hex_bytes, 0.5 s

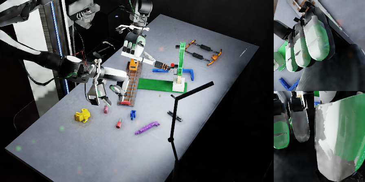R -86 909 873, 0 100 1, -89 1 -45, 32, tips 34 101 73, 35 44 78, 22 75 8, 38 73 -4, 53 71 -16. L -3 887 1119, 31 16 -94, -29 95 7, 11, tips 28 -91 76, 26 -53 78, 19 -74 16, 36 -73 4, 52 -73 -7. Camera 1044, 0 70 71, 100 0 0

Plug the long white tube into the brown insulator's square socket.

8008008008008008009CF8008008008008008008008008008008008008008008007CC7E97FE7D682D80BFFF800800800800800800800800800800800800800800800
